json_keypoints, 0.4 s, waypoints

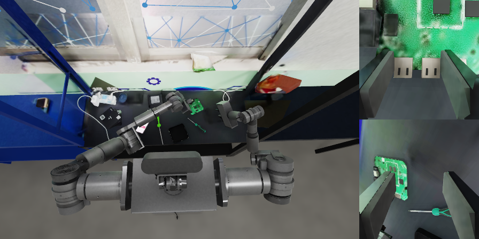R 419 -282 142, 42 20 -88, -80 -38 -47, 34. L 513 -102 27, 16 -39 -91, -90 -43 2, 33. Camera -10 -11 1280, 33 -2 -95, -3 -100 1
{"right": {"points": [368.6, -306.5, 248.2, 441.0, -271.8, 155.0, 397.9, -292.6, 129.6]}, "left": {"points": [494.1, -56.0, 136.6, 489.2, -113.5, 28.1, 537.0, -90.9, 26.9]}}

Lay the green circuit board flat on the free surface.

{"right": {"points": [368.7, -306.9, 248.2, 440.9, -272.0, 154.9, 398.0, -292.9, 129.5]}, "left": {"points": [494.3, -55.6, 133.9, 484.0, -115.5, 25.5, 542.0, -87.7, 23.7]}}
